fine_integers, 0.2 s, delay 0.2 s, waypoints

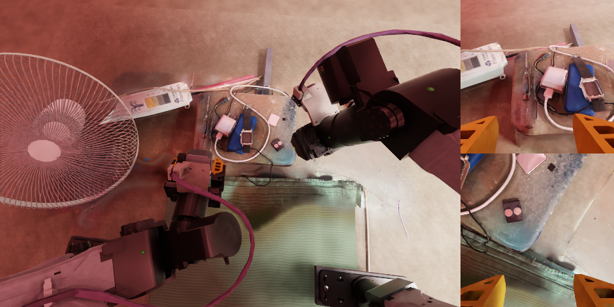R 318 -150 122, 21 9 -97, 55 -84 4, 47. L 242 84 129, 91 2 -41, 0 -100 -6, 52. Camera 153 1 544, 26 5 -96, 11 -99 -3
31841,-14980,12184,-29680,-8906,-3480,4679,24184,8369,12885,-25931,590,-16788,5225

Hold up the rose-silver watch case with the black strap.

33401,-10788,9184,-28976,-10832,-3088,3830,23725,3290,10885,-24126,-410,-19244,4630
